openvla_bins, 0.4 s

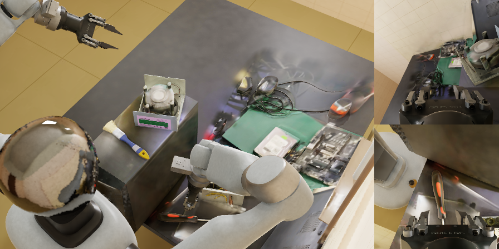R 2 257 1461, -18 55 81, 21 -79 58, 48. L -215 -259 1372, 84 27 47, -26 96 -8, 45. Camera 1473, 0 -59 -81

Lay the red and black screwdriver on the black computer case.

130 133 135 128 128 126 120 128 128 128 128 128 128 114
